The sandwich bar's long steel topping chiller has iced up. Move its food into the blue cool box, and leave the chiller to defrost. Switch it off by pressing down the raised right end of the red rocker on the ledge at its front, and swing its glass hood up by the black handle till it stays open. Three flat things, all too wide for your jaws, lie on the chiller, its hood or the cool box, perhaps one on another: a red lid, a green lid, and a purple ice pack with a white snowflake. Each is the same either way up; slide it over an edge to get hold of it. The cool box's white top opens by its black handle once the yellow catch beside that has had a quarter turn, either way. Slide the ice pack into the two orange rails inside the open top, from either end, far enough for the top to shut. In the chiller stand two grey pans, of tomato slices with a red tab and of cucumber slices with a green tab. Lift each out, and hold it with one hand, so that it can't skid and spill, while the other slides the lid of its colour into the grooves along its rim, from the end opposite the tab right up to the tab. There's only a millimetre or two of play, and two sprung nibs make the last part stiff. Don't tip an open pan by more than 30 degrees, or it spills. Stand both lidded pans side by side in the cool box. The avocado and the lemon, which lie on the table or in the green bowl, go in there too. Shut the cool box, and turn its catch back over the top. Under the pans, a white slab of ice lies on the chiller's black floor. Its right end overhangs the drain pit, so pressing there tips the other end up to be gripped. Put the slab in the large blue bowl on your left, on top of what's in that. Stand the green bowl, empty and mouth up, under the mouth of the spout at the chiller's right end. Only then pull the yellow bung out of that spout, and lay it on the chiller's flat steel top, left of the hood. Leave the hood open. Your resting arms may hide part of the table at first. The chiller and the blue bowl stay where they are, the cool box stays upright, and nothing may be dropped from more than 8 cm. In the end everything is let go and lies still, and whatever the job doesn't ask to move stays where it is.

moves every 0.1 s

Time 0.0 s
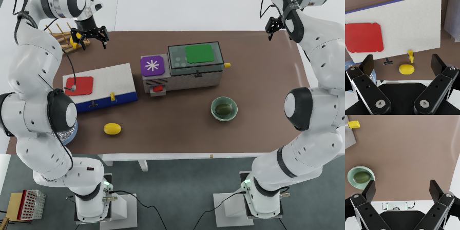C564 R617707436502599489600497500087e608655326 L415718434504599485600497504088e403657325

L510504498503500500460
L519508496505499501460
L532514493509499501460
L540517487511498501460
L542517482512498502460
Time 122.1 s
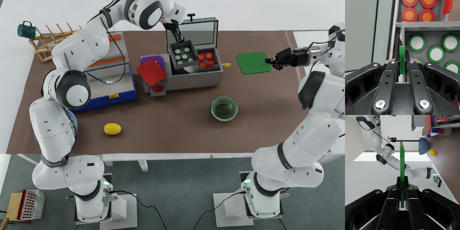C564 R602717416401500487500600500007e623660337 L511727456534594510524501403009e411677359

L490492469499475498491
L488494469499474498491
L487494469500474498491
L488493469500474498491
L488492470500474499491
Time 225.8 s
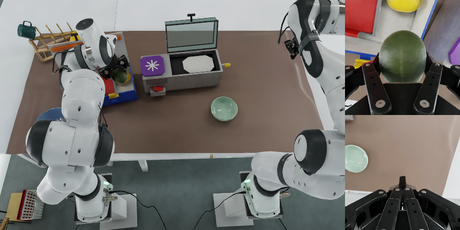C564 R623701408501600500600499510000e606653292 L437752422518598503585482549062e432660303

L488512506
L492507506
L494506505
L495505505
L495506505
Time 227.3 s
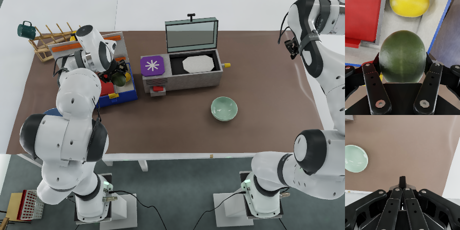C564 R623701408501600500600499510000e606653292 L434760423518598503587482547062e428658306

L499497503
L500497502
L500497501
L500497501
L500497501
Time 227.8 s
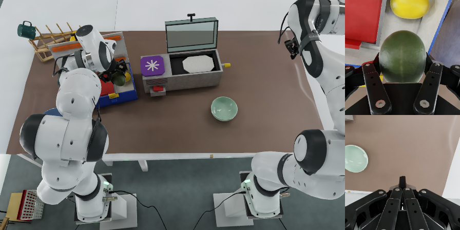C564 R623701408501600500600499510000e606653292 L434760423518598504586482547062e428658306

L500497501
L500498501
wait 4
L500508499
L501517499
L501527499
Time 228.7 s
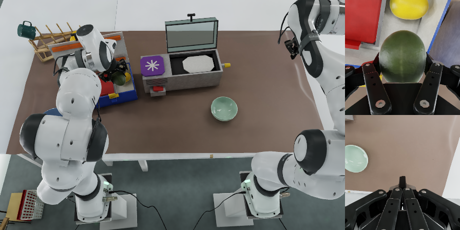C564 R623701408501600500600499510000e606653292 L434760424517598504586482547062e428658307

L501537499
L501542499
L501542499
L501532499
L502527500
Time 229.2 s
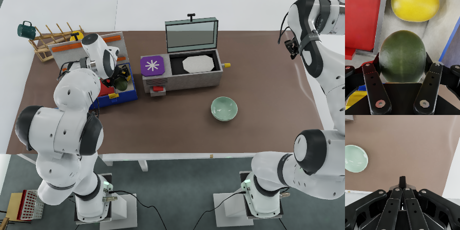C564 R623701408501600500600499510000e606653292 L435772423517598504586483547062e424657312

L502524500
L501519500
L502520500e480498515
L502519500e479498515
L503519500
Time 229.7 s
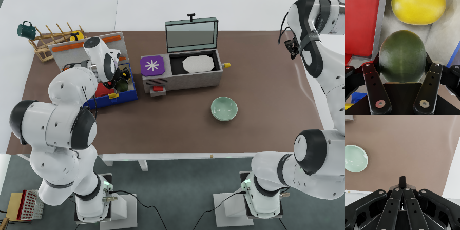C564 R623701408501600500600499510000e606653292 L435776424516599504587484547062e419657315

L503516499
L503515499
L502514499
L503515499
L503515498
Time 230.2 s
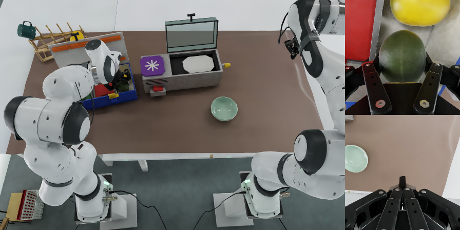C564 R623701408501600500600499510000e606653292 L435780424517599504587483547062e414656319

L503513498
L502511498
L501509498
L500507498
L500506498500500499514
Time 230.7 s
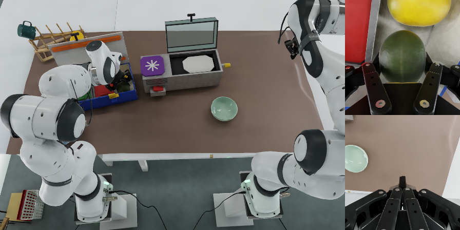C564 R623701408501600500600499510000e606653292 L436782424518598504586483547062e411656321

L499506498500500499509
L499506498500500499509
L499505498500500499506
L499503498
hold
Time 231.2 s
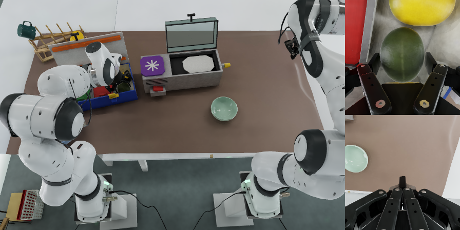C564 R623701408501600500600499510000e606653292 L436783424519598504586482548071e409657322

hold
hold
hold
hold
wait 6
L498488500
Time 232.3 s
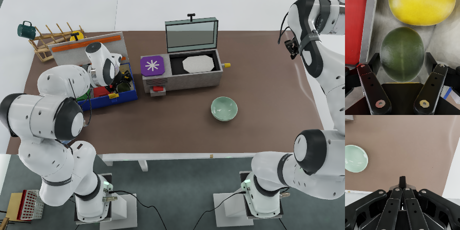C564 R623701408501600500600499510000e606653292 L436783424519598504586481547071e410657321

L496478499
L493463499
L493450500501500504500
L496436501501500505500
L500428500502500504500
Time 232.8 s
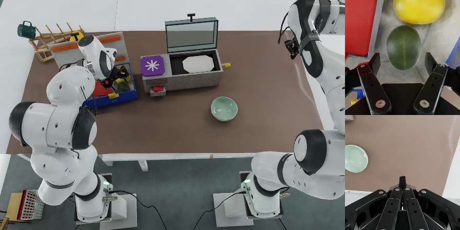C564 R623701408501600500600499510000e606653292 L433772424521598503586480547071e420657314

L512429509504502505485
L521434517507505507485
L531451524509507507485
L535466527509507508500
L534478529509507509500
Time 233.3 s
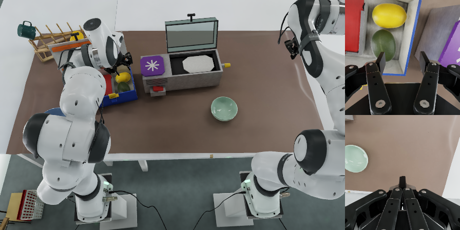C564 R623701408501600500600499510000e606653292 L442752432514598513591482538056e430659307

L524487524507504508500e493498511
L522487528507504507500e489497516
L524486532508505507500
L529484538509506506500
L526485531507504504500
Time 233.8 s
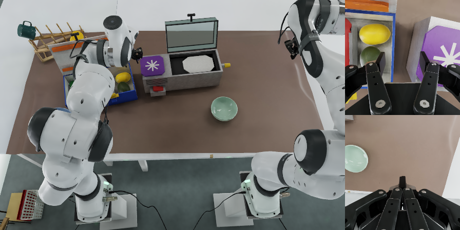C564 R623701408501600500600499510000e606653292 L451749441503597524595490528056e431660310

L527483532507504503500
L528481534508505504500
L531479538510506506500
L526480531508504504500
L526479532509504505500
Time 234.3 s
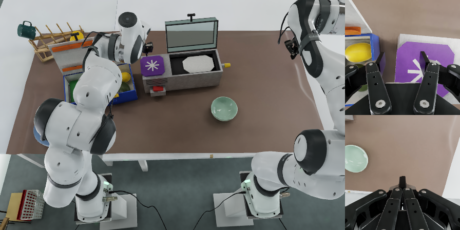C564 R623701408501600500600499510000e606653292 L462746451501595532598492519056e433661316

L525478535511504507500
L524478537512504509500
L522490536512504510500
L520500533511504511500
L513502527509502509500
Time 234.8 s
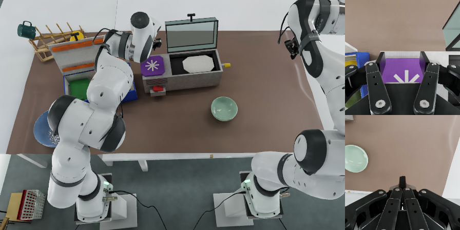C564 R623701408501600500600499510000e606653292 L470745459499591541599496512056e439665319

L508507520507501506500
L505506516505500504500
L505506513504500501500
L505504511503499500500
L505503509503499499500
